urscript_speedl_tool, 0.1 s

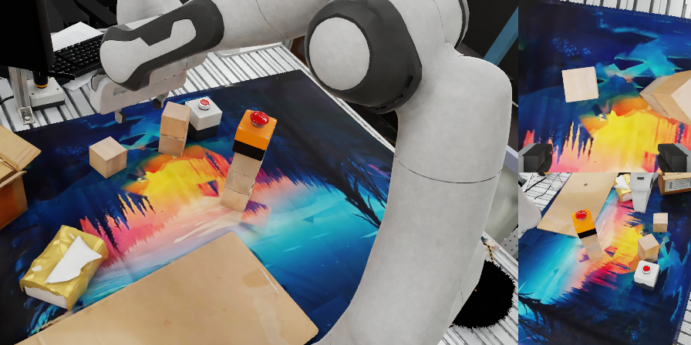R -111 597 746, 1 100 3, 71 -3 70, 76. Camera 789, 16 68 71, 97 -23 0

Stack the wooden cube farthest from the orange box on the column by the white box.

speedl(in_tool([0.069, -0.045, 0.081, -0.03, 0.01, -0.16]), a=5)
rq_move(0)
